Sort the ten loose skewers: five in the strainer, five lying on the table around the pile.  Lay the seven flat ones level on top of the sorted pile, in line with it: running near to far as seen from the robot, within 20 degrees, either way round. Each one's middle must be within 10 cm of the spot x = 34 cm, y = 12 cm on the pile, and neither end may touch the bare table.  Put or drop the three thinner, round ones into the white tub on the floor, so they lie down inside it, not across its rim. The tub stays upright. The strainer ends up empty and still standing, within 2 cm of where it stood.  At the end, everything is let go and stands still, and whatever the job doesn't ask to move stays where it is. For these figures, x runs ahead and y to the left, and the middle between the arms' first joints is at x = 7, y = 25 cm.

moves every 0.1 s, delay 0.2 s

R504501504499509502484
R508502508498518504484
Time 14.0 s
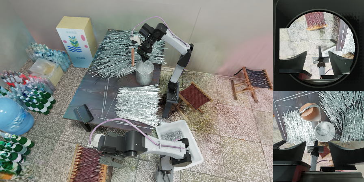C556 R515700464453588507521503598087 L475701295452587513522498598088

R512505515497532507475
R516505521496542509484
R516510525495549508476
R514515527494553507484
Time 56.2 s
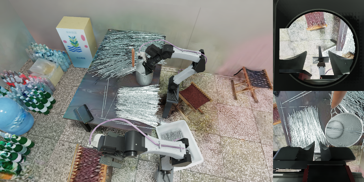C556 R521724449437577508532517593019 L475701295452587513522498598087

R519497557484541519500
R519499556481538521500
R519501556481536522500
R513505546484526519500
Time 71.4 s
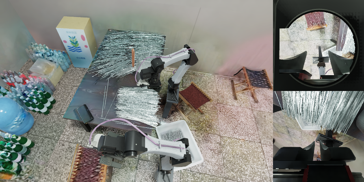C556 R541740419495598480495520598019 L475701295452587513522498598087

R484468560502541528500
R485469561503541528500
R488473563503542526500
R491476564502542525500
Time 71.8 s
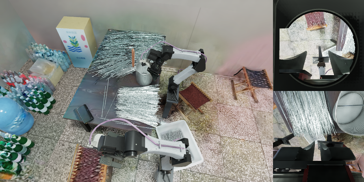C556 R534730439458590490535526590019 L475701295452587513522498598087

R495482566500542524500
R497486567498542524500
R501493569497540523500
R504498569495537523500
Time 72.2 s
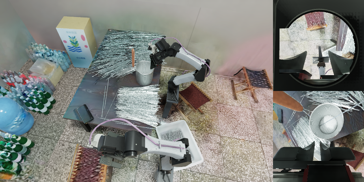C556 R530723464437574523566536566019 L475701295452587513522498598087

R504505558495528518500
R501510546495519514500
R496510528496509509500
R495507517497504506500
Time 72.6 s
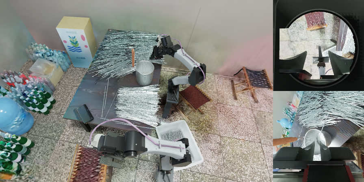C556 R531724489436560548577553536019 L475701295452587513522498598087

R495502509499501504500
R497500507
R499498505
R500496503
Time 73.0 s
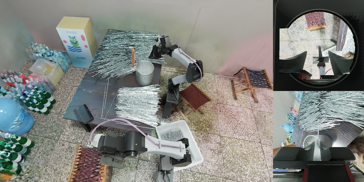C556 R529728495436559549576557530019 L475701295452587513522498598087

R500495502
R501494502
R501495502
R501494502
R501495502
R500496501
